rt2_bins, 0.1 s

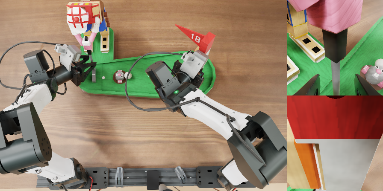R 367 -162 166, 72 -65 -25, -65 -76 8, 16. L 396 216 110, 58 -72 -38, -71 -68 18, 40. Camera 32 22 907, 28 1 -96, -1 -100 -1

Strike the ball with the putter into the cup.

0 128 128 128 128 127 128 255 128 128 128 128 127 128 152
